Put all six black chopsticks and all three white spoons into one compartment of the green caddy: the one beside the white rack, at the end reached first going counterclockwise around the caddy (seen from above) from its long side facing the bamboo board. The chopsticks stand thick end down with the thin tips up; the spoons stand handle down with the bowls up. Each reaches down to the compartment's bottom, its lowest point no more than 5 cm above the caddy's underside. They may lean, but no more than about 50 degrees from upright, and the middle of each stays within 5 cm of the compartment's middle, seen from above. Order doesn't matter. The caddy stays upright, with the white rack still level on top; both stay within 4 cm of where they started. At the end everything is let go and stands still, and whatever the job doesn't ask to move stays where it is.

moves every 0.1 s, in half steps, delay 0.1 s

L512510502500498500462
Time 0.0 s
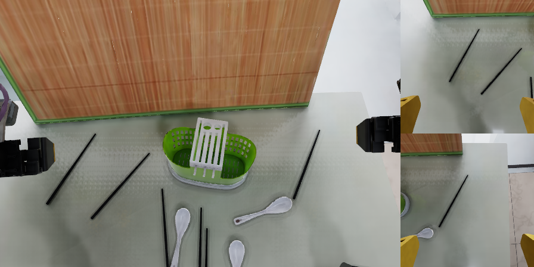C564 R590636319499587549600499504093 L411638308496589545600501507093

L525520502499498498462
L542534502498498496482
L554534499
L559534495504496498500
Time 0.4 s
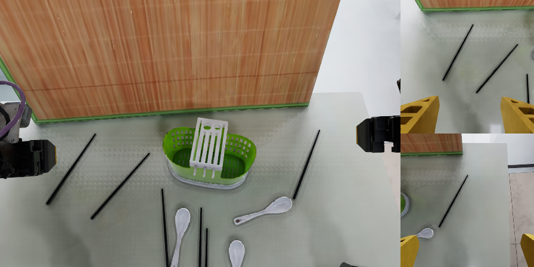C564 R590636319499587549600499504093 L416643308499591542600498505055

L559532495506496498500
L557536495503496497500
L558538497503496497500
L558540497503496497500
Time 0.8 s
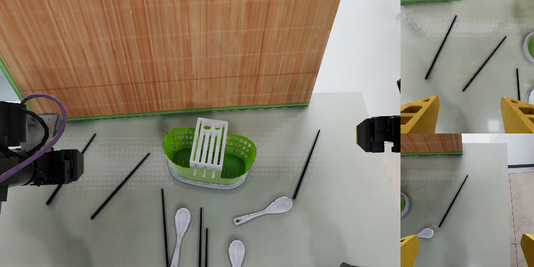C564 R590636319499587549600499504093 L427651307503592539600496501055

L559540496503496497500
L557538495506496498500
L558538497506496498500
L557538495505496496500
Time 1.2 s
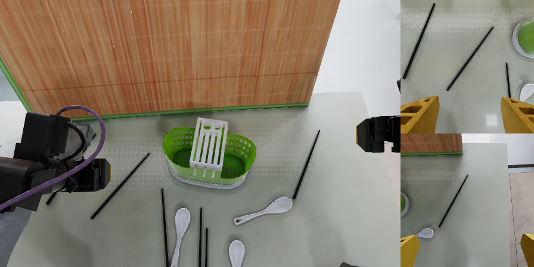C564 R590636319499587549600499504093 L439660305507593536600494498055

L557538495507496495500
L557540495507496495500
L559540495507498495500
L559538495507498495500
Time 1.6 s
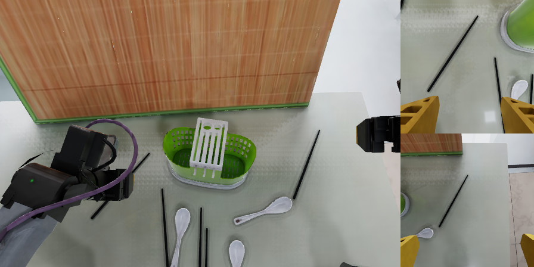C564 R590636319499587549600499504093 L450669302510594533599491495055

L561540496507496495500
L560544494505496496500
L560546494505496496500
L558552493503498497500
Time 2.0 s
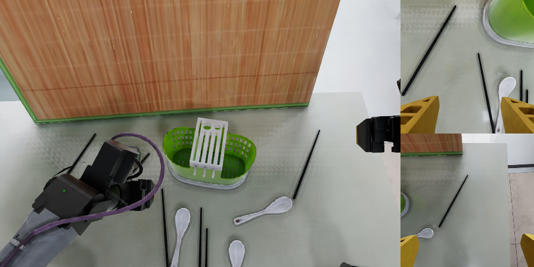C564 R590636319499587549600499504093 L461676299514593533599488491055

L556556489501498497500
L557556487499500498500
L557556487500500500500
L537538495
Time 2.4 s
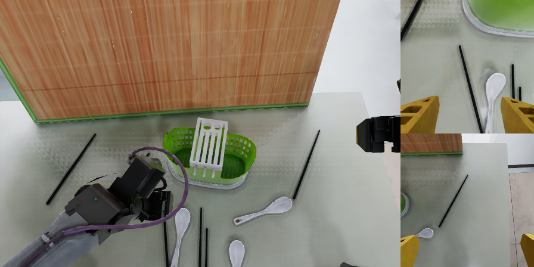C564 R590636319499587549600499504093 L471684295517594530598486487055

L533536495503496501500
L528532495504496500500
L530536489503498501500
L517530493
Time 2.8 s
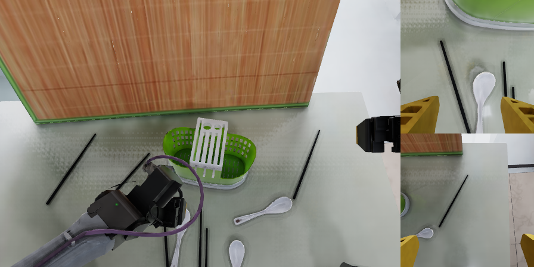C564 R590636319499587549600499504093 L478690293519594529598485485056

L514524496
L512522497503496503500
L511524495
L507524497500498504500
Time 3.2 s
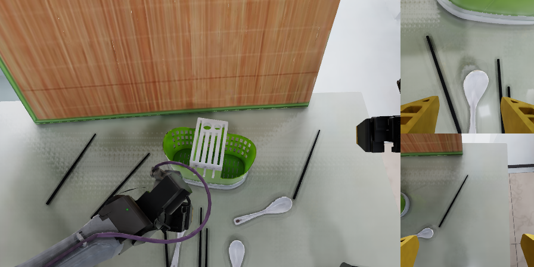C564 R590636319499587549600499504093 L481693291520594529597483485056

L506522498
L505520496
L506520493502500504500
L504520494
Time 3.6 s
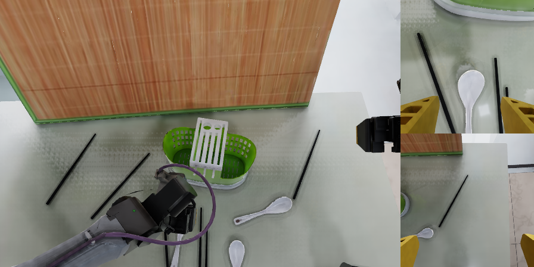C564 R590636319499587549600499504093 L483695291521594528597483485056

L501518497
L497514499502498506500
L494512501502498506500
L493510499502498506500
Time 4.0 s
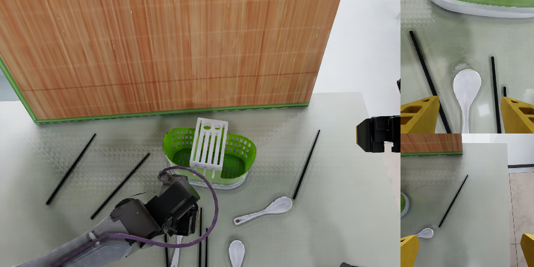C564 R590636319499587549600499504093 L485696290521594528597483484056

L491512499501498506500
L491510499501498506500
L492510501501498506500
L494506501
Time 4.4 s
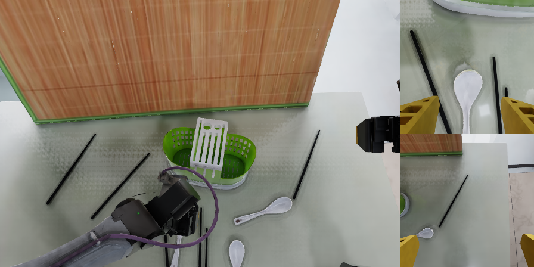C564 R590636319499587549600499504093 L484697290520594528597484484056

L496504500
hold
hold
L510516504502502499500
